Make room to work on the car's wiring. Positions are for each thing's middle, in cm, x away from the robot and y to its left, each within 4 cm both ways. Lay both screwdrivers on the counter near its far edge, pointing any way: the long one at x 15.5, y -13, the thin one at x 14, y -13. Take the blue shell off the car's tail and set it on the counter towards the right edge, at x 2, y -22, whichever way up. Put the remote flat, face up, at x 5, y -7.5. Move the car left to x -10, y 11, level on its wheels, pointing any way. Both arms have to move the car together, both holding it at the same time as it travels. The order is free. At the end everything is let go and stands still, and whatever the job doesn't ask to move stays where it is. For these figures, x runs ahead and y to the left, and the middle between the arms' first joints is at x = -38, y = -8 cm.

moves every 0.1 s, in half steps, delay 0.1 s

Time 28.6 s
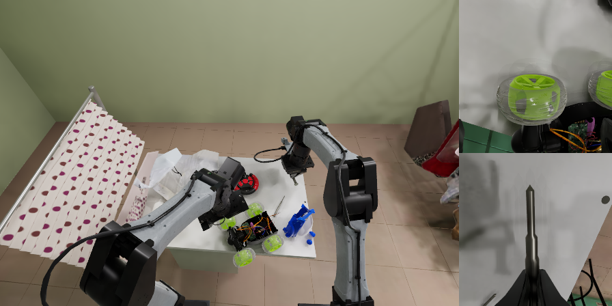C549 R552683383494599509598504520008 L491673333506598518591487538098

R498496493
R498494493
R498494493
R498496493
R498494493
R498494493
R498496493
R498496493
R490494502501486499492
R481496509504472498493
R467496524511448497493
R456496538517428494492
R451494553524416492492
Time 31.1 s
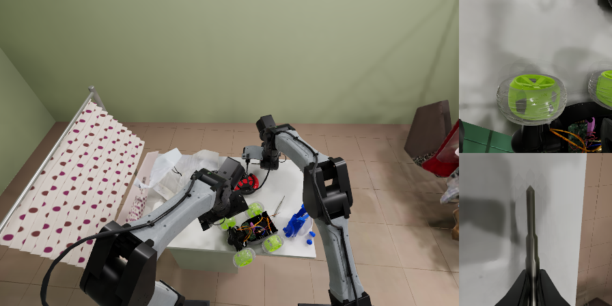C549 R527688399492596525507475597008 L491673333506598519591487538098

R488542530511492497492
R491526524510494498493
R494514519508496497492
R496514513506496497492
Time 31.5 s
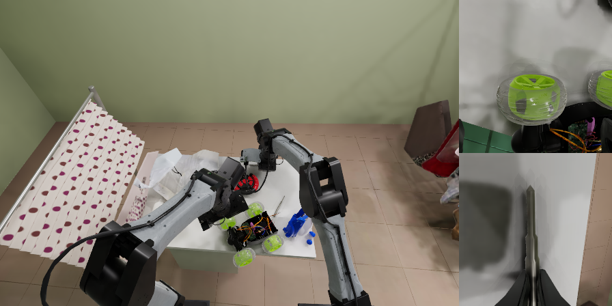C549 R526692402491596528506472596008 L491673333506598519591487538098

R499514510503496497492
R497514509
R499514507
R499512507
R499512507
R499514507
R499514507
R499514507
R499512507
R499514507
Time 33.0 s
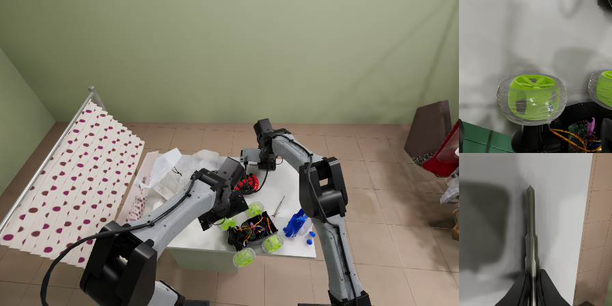C549 R525692402492595529505471596009 L491673333506598519591487538098

R500514506501498499511
R501518496
R500518494
R501518496
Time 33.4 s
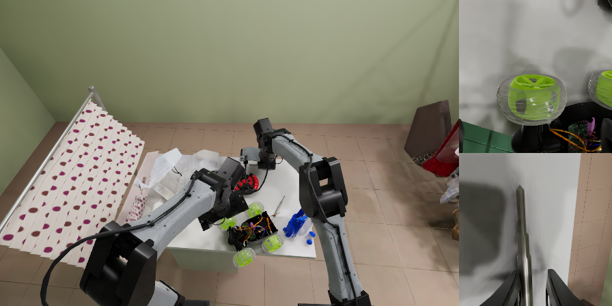C549 R525691404492595531505469595021 L491673333506598519591487538098

R501494493
R501472490
R502438489
R504406487
R505396474495516506500
R510406454491532513500
R516428430480560522500
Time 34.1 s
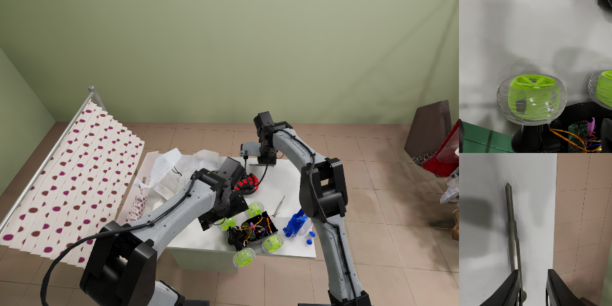C549 R526684403493595529509472595021 L491673333506598519591487538098

R518436419477582531500
R518442410474598533500
R519452406472608536500
R518460405470612532500
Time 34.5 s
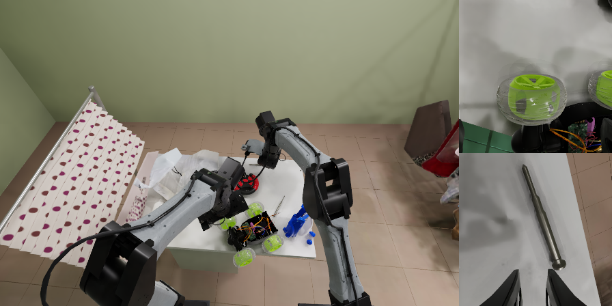C549 R528681393492597521548486586021 L491673333506598519591487538098

R519464406470616529500
R524462407468618525500
R524460407468618522500
R524460407468620517500
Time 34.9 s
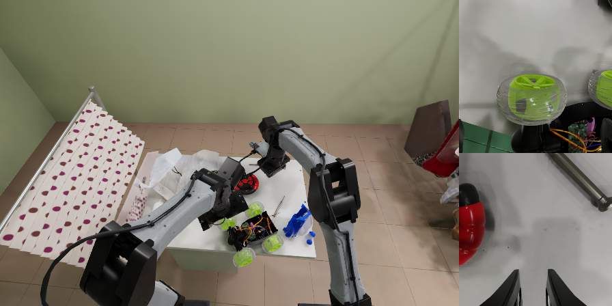C549 R532682381490599511586503550021 L491673333506598519591487538098

R524460404466620512500
R524462404465620508500
R525464403463620504500
R524470410465616500500
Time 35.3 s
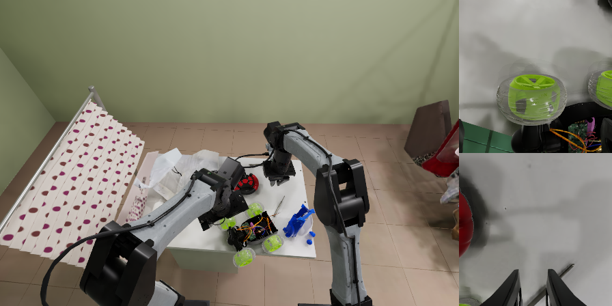C549 R535682370491600500600509497021 L491673333506598519591487538098

R520476417465610497500
R513496430473580497500
R509512440483552498500
R508502456492528500500
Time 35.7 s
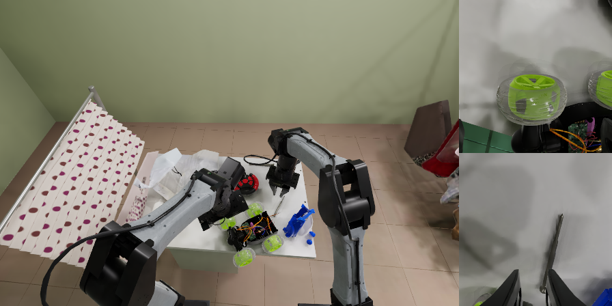C549 R538686359493599488590501456021 L491673333506598519591487538098

R502484483503516503500
R499466501509510505500
R499462501509508505500
R500464497506506505500
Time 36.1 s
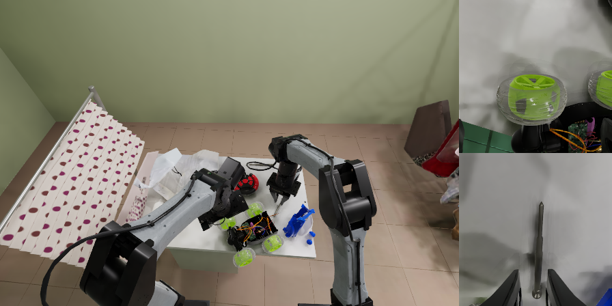C549 R538688357493599487588500452021 L491673333506598519591487538098

R501466496504506504500
R501466496504506504500
R501466496504506504500
R501466496504506504500
R501466496504504504500
R501466496504504504500
R501466496504504504500
R501466496504504504500
R501466496504504504500
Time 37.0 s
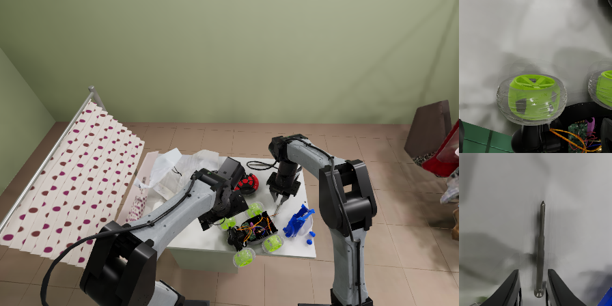C549 R538688357492599488587501451021 L491673333506598519591487538098

R504470496503504503500
R504480493
R505494491
R505500488
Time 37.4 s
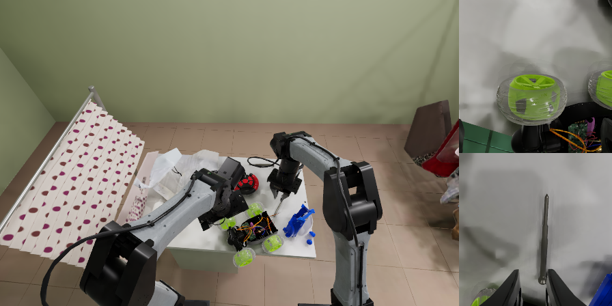C549 R538684358490599492587504450021 L491673333506598519591487538098

R505502488
R505502488
R505502488
R507502490
R507502490
R505502488
R505502488
R505502488
R505516488496502499511
R505528486496502499511
R504536487496502499507
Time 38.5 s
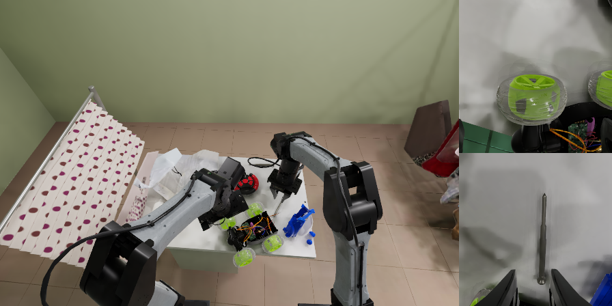C549 R538685356491599489586502450031 L491673333506598519591487538098

R501526501
R498524511
R498524511
R497528509
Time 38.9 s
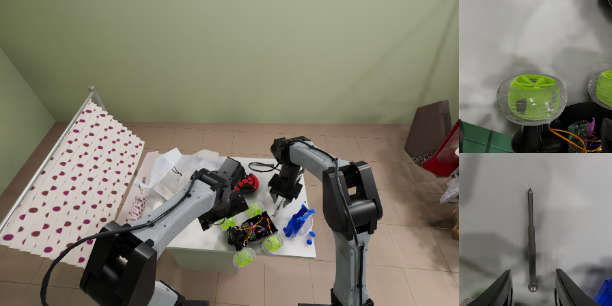C549 R539688355491599488586501449032 L491673333506598519591487538098

R497530509
R497530509
R499532507
R499528507
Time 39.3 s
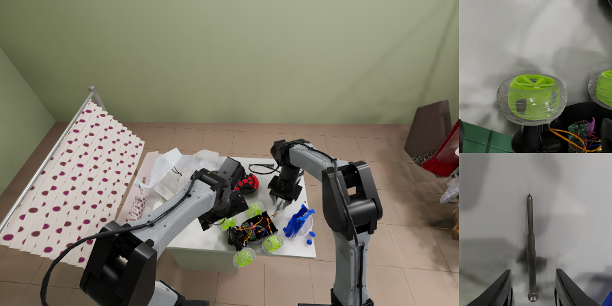C549 R539690355491599489586502449032 L491673333506598519591487538098

R499522507
R497518509
R499518507
R499518507
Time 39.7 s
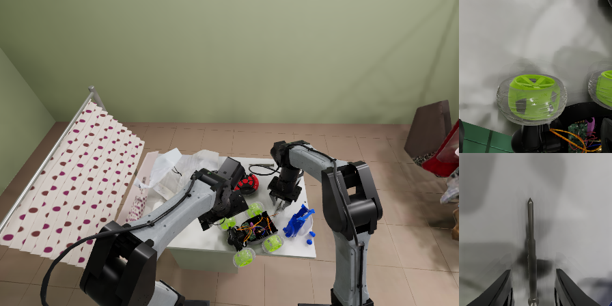C549 R539691355491599489586502449032 L491673333506598519591487538098

R499518507
R500518506
R500518506
R500518506
R500518506
R500518506
R499516504
R500516500
R500516497
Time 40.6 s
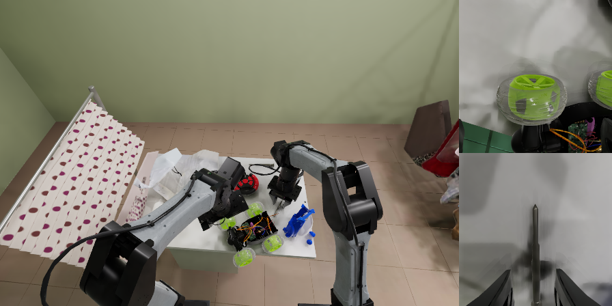C549 R539691356491599491586504449032 L491673333506598519591487538098

R500514497
R500514497
R500512497
R500512497
R500512497
R500512497
R500512497
R500512497
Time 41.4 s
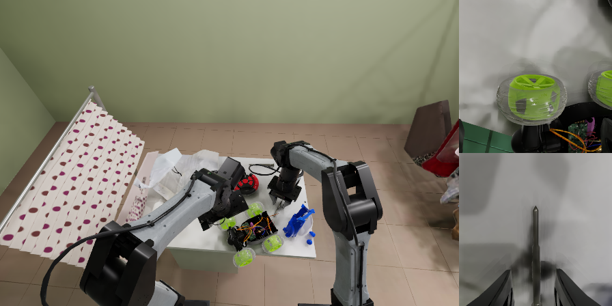C549 R539692356491599491586503449032 L491673333506598519591487538098

R499510499
R500504500
hold
hold
R500502500500500500468
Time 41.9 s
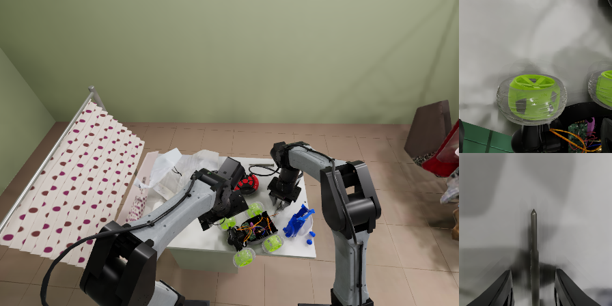C549 R539693356491599490586503449032 L491673333506598519591487538098

R500502500500500500468
R500502500500500500487
R500502500500500500495
R500502500500500500495
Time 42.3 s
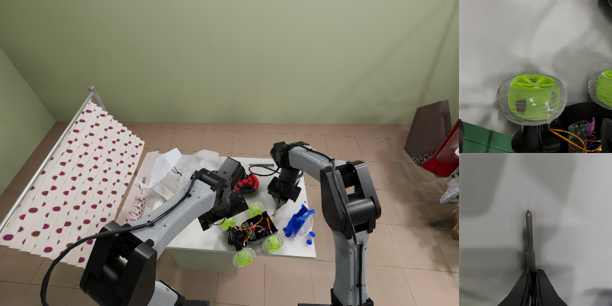C549 R539693356491599490586503449006 L491673333506598519591487538098

R500502500500500500495
R500484500
R500468500
R500446500
R500426500
R497428506
R496440507
R497452506
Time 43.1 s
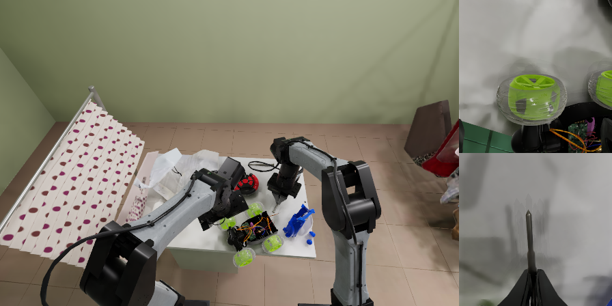C549 R538687358490599491586504449006 L491673333506598519591487538098

R497462506
R497470506
R497476506494500497495
R500482500494500497495
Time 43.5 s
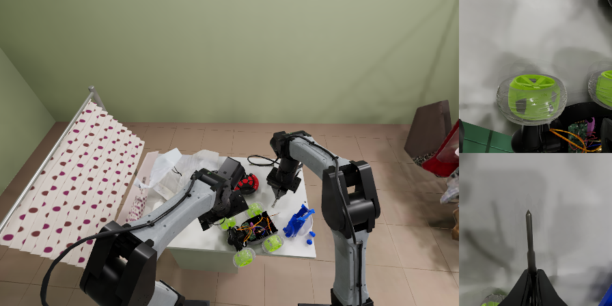C549 R537684361490599492586505449006 L491673333506598519591487538098

R501482496494500497495
R501482490494500497495
R503482491
R501484493
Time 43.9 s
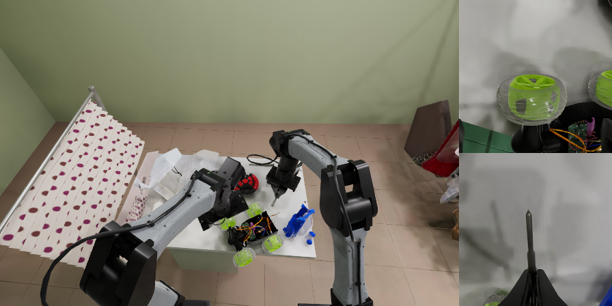C549 R537684361490599491586504449006 L491673333506598519591487538098

R501484493
R501484493
R501484493
R501484493
R500484494
R500484494
R501486496
R501488496
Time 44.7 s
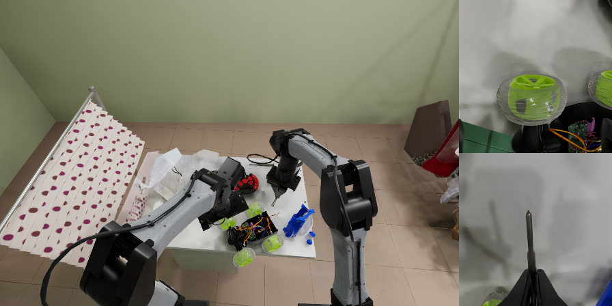C549 R537684361490599491586504449006 L491673333506598519591487538098

R501490496
R501490496
R500490497
R500490497
R500490497
R500490497
R500490497
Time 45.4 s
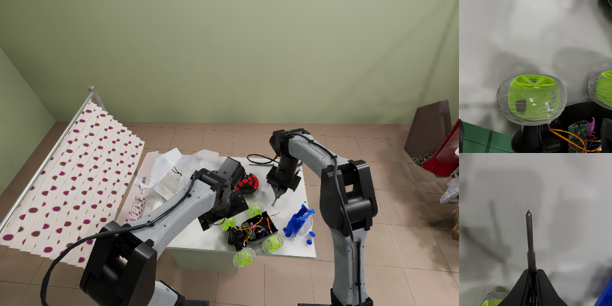C549 R537683361491599491586503449006 L491673333506598519591487538098

R500492497
R501494496
R501498496
hold
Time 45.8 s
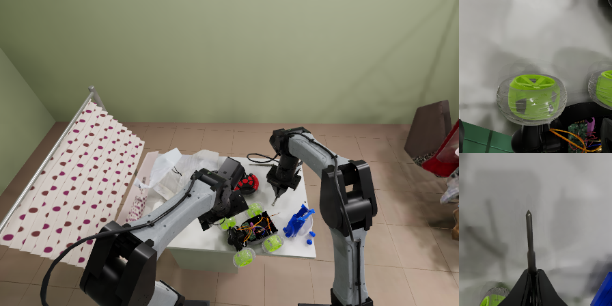C549 R537682360491599490586503449006 L491673333506598519591487538098

hold
hold
R496494510503510500495
R494490519506518500495
R490484534508530500495
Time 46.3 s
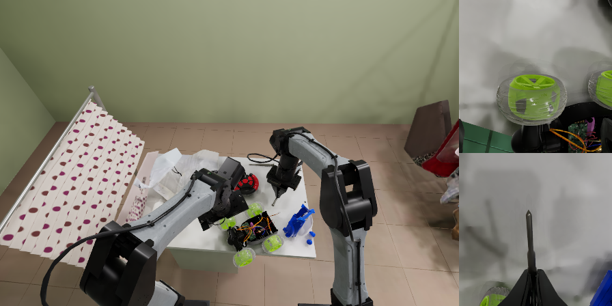C549 R537682361491599491584503446006 L491673333506598519591487538098

R487482543511540500495
R485482549513546501495
R483482550513550501495
R482482557514552502495
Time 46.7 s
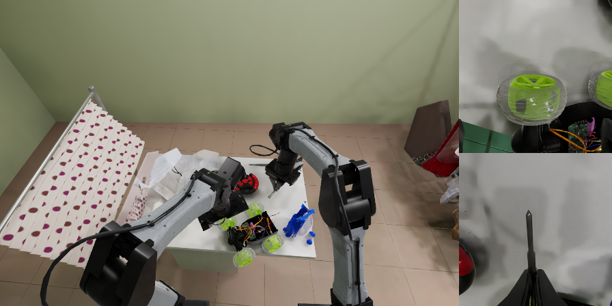C549 R535678366490599497572505431006 L491673333506598519591487538098

R481482562516554504495
R480482566517554505495
R478484570517554508495
R478488573519554509495
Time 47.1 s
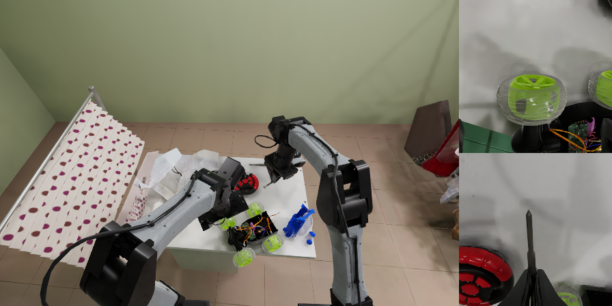C549 R533675372490599504552509415006 L491673333506598519591487538098

R478492573519554509495
R477502574519554512495
R476506579522554512495
R475528583522552515495
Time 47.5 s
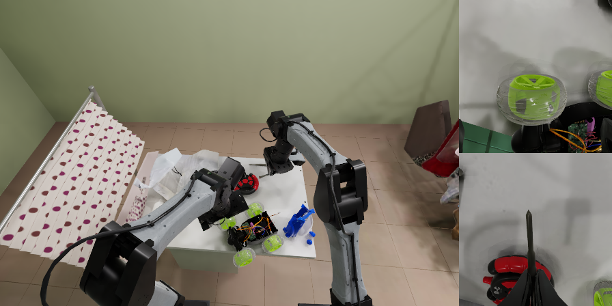C549 R531676378489599511528513405006 L491673333506598519591487538098

R473542587522550515495
R477536574522536512495
R481540562519526509495
R483538553517518508495
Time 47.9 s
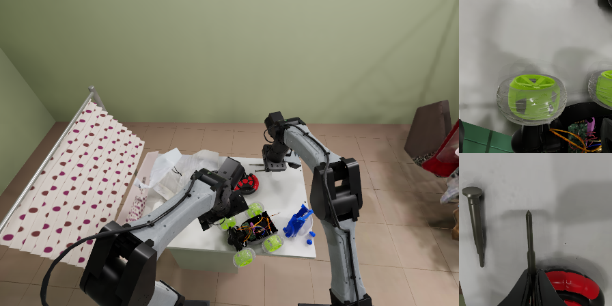C549 R529681385488598517508518402006 L491673333506598519591487538098

R487536540513512504495
R488544533510508504495
R491544527509504503495
R491542524510502501495
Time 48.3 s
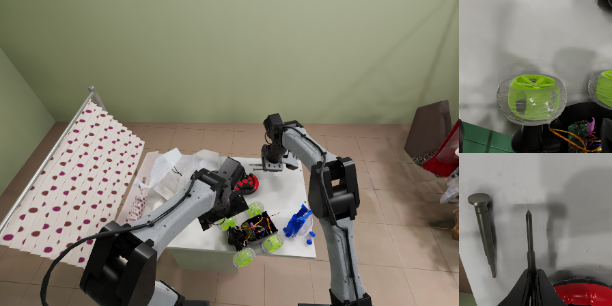C549 R528686388488597519502520402006 L491673333506598519591487538098

R491534524510500501495
R491530522510500501495
R491528522508500500495
R492530520508500500495
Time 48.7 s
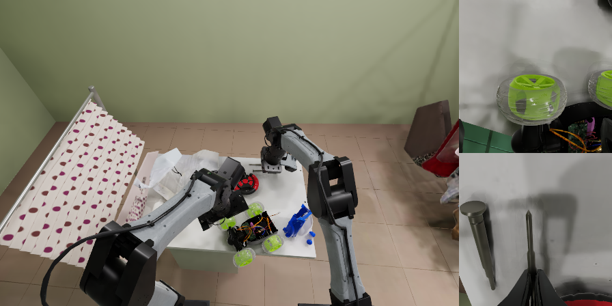C549 R527689389488597520502521402006 L491673333506598519591487538098

R494534519508498500495
R492532520508498500495
R494528519508498500495
R493522516508498500495
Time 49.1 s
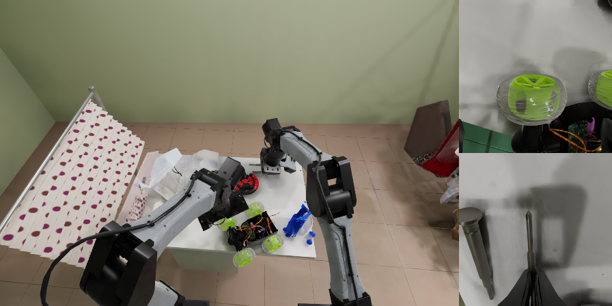C549 R527692390488597520502520402006 L491673333506598519591487538098

R493516516508498500495
R493514516508498500495
R495512514508498500495
R495512514508498500495
R493512516508498500495
R495512514508498500495
R495512514508498500495
R495512514508498500495
R495512514508498500495
R495512514508498500495
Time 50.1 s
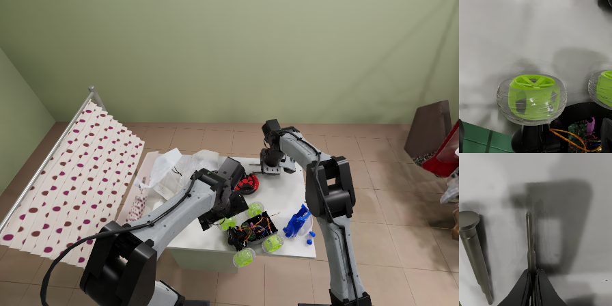C549 R527692390488597520502520402006 L491673333506598519591487538098

R493512513508498500495
R495508512506498500495
R497506509
R499506504
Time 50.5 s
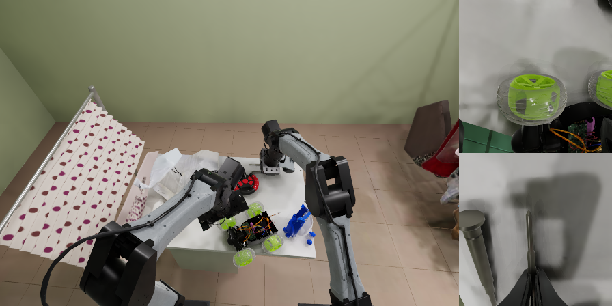C549 R527693391487597522502523403006 L491673333506598519591487538098

R499506504
R499506504
R499506504
R499506504
R499506504
R499506504
R499506504
R500506503
R500506503
R501506501
R500506500
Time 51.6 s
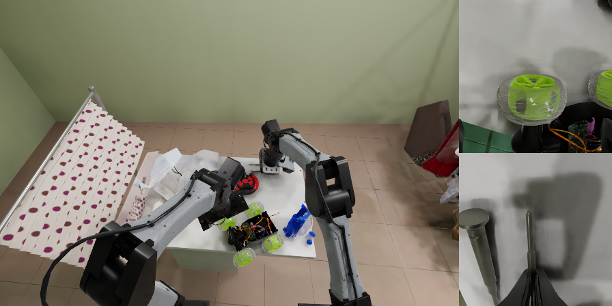C549 R526693392487596523502524403006 L491673333506598519591487538098

R501506499
R501506499500500500514
R501506499500500500513
R501506496499500499510
R502508489
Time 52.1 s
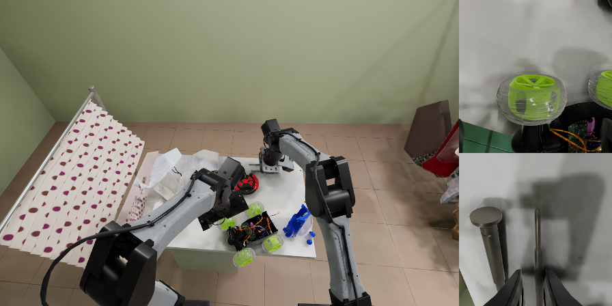C549 R526693393487596526502526403018 L491673333506598519591487538098

R501510487
R501510487
R502488486
R504464484
R505434483
R506402481
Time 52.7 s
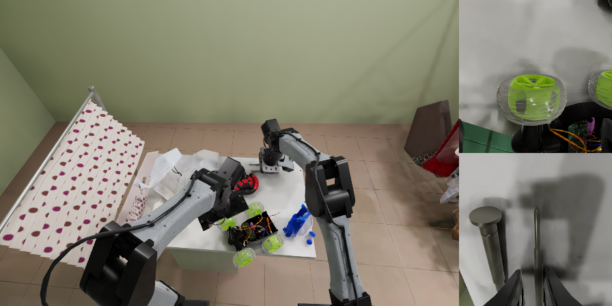C549 R526691393487596525502525403018 L491673333506598519591487538098

R514384458498492496500
R525376433498484490500
R540376390499470480500
R552368362502458474500
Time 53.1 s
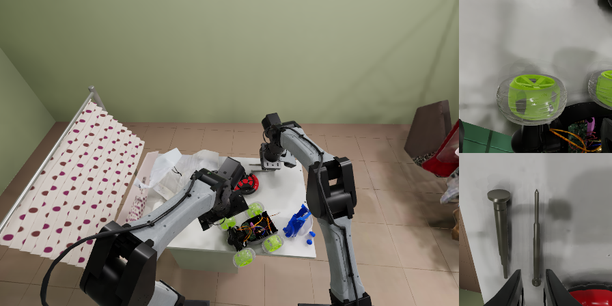C549 R528682388489597523508524403018 L491673333506598519591487538098

R560372345503448470500
R563382348503444467500
R565396348500442467500
R568406345497442465500
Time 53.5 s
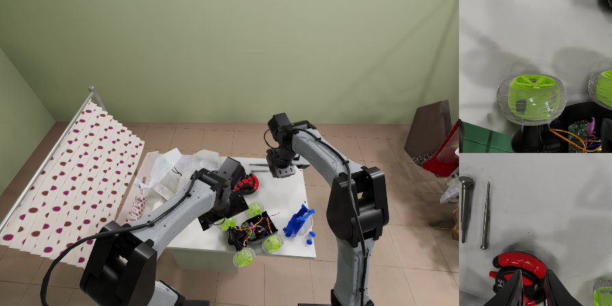C549 R535667368497597523535523409018 L491673333506598519591487538098

R571408342495442465500
R572408338492440465500
R572418340489440465500
R574430339487440464500
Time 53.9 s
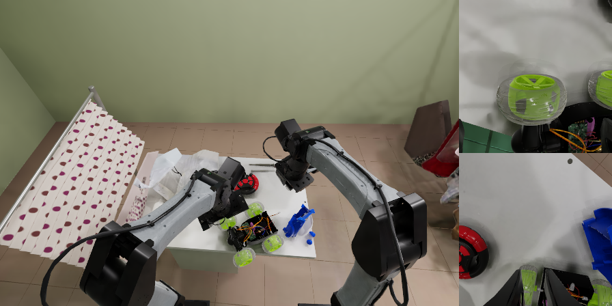C549 R542656349505597523562515423018 L491673333506598519591487538098

R562472372488456472500
R549506403491472481500
R536512441492486488500
R521500465498492493500
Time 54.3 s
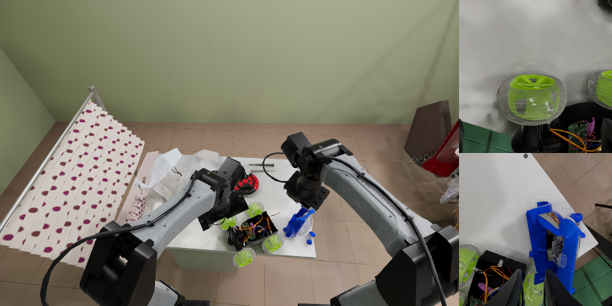C549 R548657334512598517576502435018 L491673333506598519591487538098

R512478484504496498500
R511476485506498500500
R511476485506498500500
R511476485
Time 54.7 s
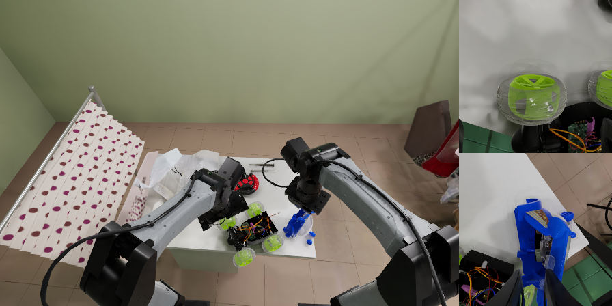C549 R548657334512598517577501437018 L491673333506598519591487538098

R511476485
R511476485
R511476485
R511478485
R509484487
R508494488
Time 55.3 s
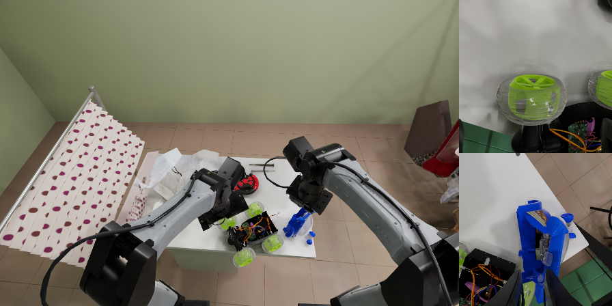C549 R549654334511597521578505437018 L491673333506598519591487538098

R507502490
R505504491
R505504491
R505504491
